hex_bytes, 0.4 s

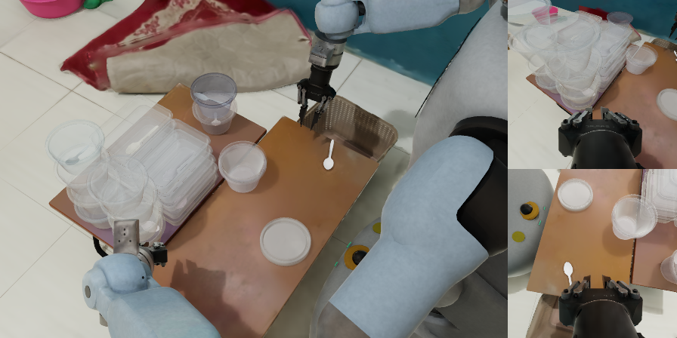R 137 1045 892, -16 95 -26, -91 -4 41, 25. L -206 1006 533, -1 77 64, 100 0 1, 19. Camera 1143, 0 81 59, 100 0 0

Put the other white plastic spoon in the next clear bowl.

7916848B48756E76EEBFE800800800800800800D28
